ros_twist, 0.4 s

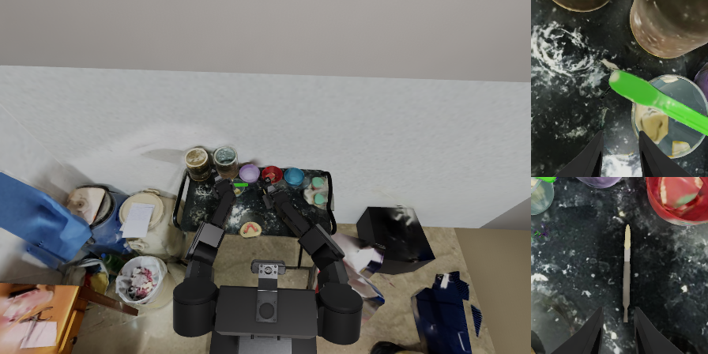R 558 0 85, 45 23 -86, 46 -89 1, 24. L 587 232 107, 45 15 -88, 53 -84 13, 29. Camera -118 10 1331, 54 1 -84, 4 -100 1

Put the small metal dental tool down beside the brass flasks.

finished: true
